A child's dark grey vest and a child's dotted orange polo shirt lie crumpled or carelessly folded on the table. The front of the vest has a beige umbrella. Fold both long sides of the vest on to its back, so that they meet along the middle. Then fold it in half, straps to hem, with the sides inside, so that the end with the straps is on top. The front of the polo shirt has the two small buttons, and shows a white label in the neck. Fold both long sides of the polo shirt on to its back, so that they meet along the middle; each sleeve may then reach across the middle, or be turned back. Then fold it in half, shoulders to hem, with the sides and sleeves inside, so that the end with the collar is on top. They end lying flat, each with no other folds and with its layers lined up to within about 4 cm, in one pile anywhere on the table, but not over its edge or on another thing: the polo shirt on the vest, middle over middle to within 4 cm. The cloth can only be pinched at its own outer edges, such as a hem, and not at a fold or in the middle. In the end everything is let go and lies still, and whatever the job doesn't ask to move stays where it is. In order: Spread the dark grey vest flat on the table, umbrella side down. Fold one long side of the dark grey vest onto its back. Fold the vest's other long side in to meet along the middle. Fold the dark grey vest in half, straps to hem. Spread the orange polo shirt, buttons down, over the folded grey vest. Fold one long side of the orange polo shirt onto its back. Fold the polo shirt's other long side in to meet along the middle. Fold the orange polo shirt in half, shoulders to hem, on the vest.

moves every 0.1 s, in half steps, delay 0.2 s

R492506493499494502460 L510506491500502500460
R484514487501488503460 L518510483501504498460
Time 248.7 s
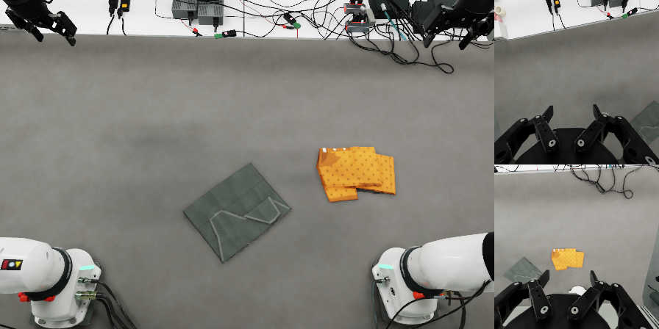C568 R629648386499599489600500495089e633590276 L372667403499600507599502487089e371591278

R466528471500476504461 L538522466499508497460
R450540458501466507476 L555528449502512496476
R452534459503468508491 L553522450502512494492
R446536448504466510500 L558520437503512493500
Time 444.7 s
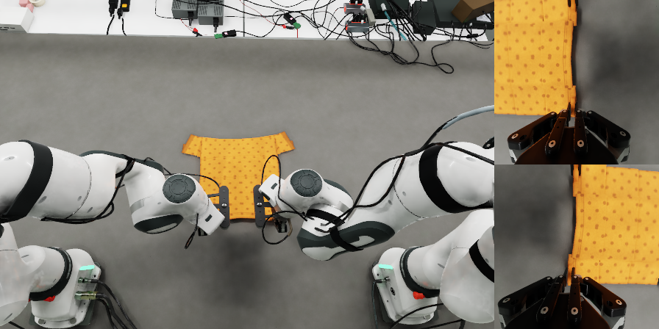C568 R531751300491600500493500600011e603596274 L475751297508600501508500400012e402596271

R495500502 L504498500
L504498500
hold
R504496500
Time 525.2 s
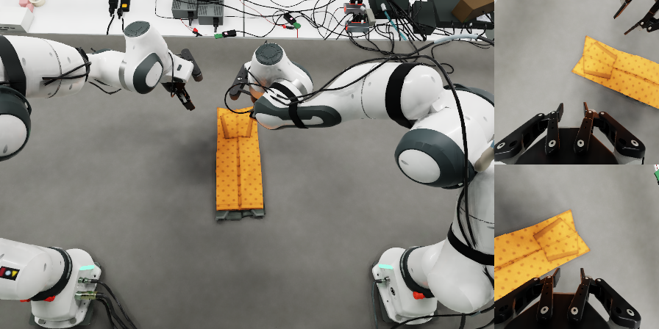C568 R519737396496599514535488593049e597618310 L456735401525597502539492408049e387611310

R526516554488452525500 L555532535510546491500
R505528556488458523500 L571536533509536493500
R484540556491464522500 L582538531509528495500
R471542551492474519500 L576536526505520498500
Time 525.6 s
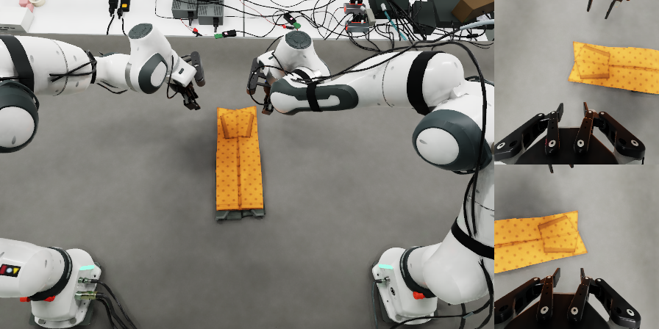C568 R526737401482598506513496599049e605619316 L462739405531595501517496402049e387617316

R453546548494480515500 L570534524506514500500
R445544545495486511500 L562530523506512502500
R444542542496488509500 L554526522505510504500
R451538541494490509500 L546522519505508504500
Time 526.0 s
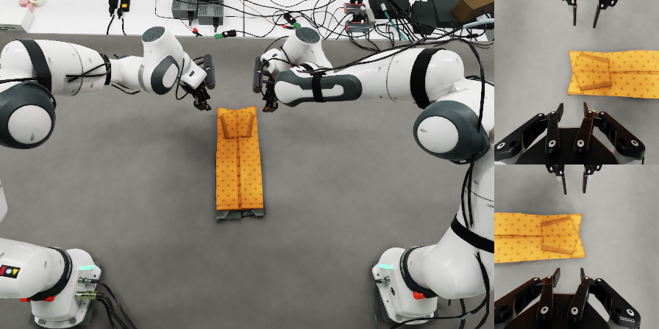C568 R522741405476597502502498600049e608625321 L472743407534594501510497401049e390624320

R461534538495492507500 L536520517504508506500
R470530535496494505500 L526518515502506505500
R476528533497494503500 L521516513502506505500
R477526530495494502500 L517516511501504507500
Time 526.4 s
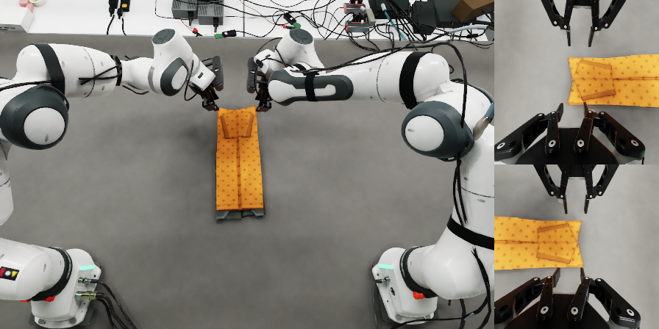C568 R517744407473596501499498600049e606630324 L478745408535594501507498400049e393628322

R478526528495494502500 L516516509501506507500
R478528528495494502500 L519516508501506507500
R481528527495494502500 L515514506501506507500
R486526524495496502500 L511512505501504509500
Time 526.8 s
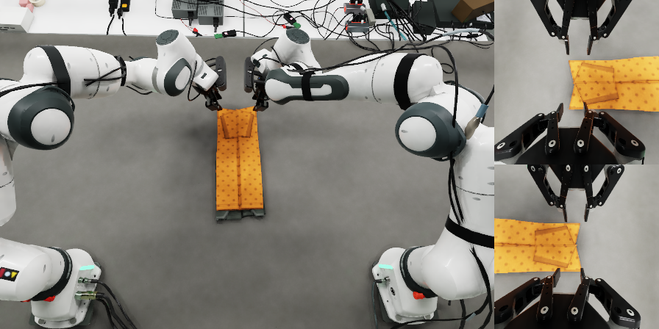C568 R514745408472596501497499600049e604633325 L481747409536593501507499400049e394631323

R490522524 L505510504501504509500
R495520522 L500508504501504509500
R496518520 L497508503501504509500
R497518518 L495508502501504509500
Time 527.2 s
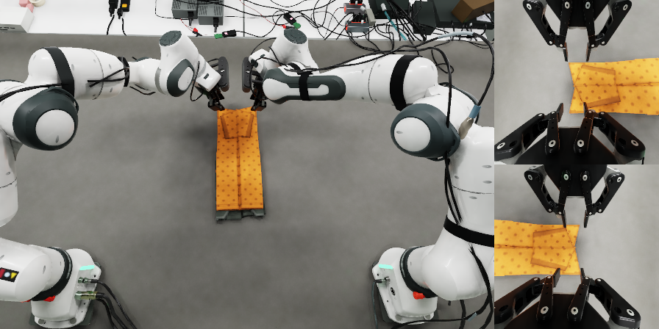C568 R513746409471596500497499600049e604635326 L483747410536593501506499400049e395632324

R497518518 L497506501501502509500
R495514522 L499506502
R493504527
R492490529
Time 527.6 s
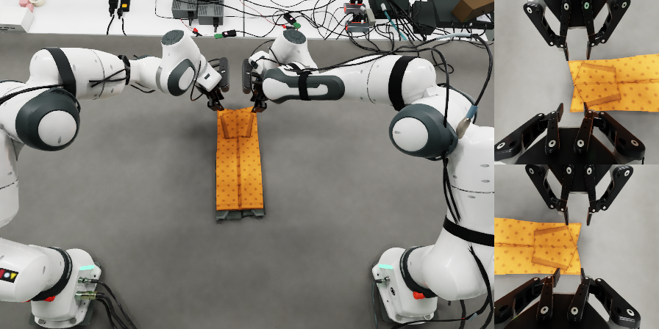C568 R513750408472596497495502600049e603637327 L482748410533594501504500400049e396633324

R494480526
R497478518
R501484509
R504492502
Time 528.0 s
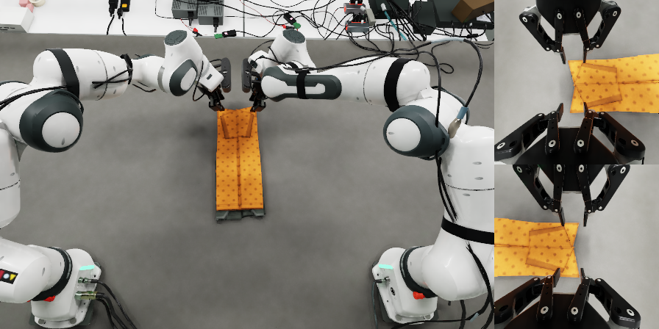C568 R512749411470595497495501600049e602640328 L483748410532595501504500400049e397633323

R506498496
R509500495
R507500494
R507498494
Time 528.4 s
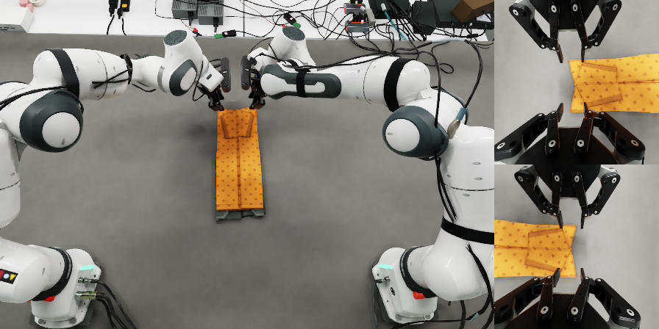C568 R512749412471596498495501600049e602640328 L483748410532595501505500400049e397633323

R505498493
R505498493
R505498493
R504498495
R503498497
hold
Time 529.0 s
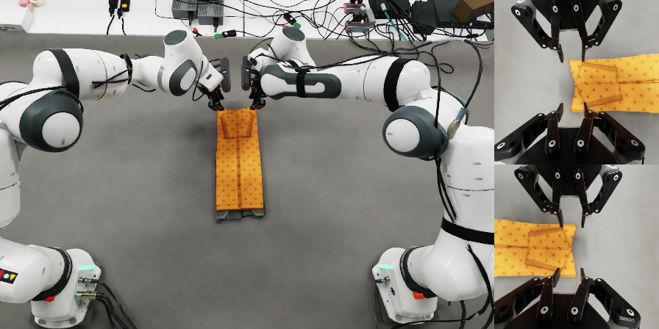C568 R512749411471596498495501600049e602640327 L482748410532595501505500400049e397633324

L502498496
L502498496
L502498496
hold
